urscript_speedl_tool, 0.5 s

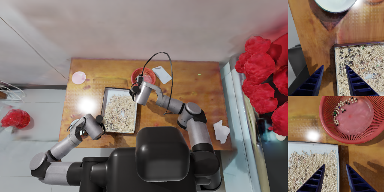R -33 1129 383, -16 91 38, 98 18 -3, 45. L -269 1126 129, -12 99 5, 12 -4 99, 48. Camera 1231, 1 95 31, 100 -1 0

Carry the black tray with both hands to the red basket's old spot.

speedl(in_tool([-0.027, 0.015, 0.099, -0.07, 0.01, -0.06]), a=5) # right
rq_move(141) # right
speedl(in_tool([-0.017, 0.004, 0.103, -0.01, 0.00, -0.01]), a=5) # left
rq_move(138) # left
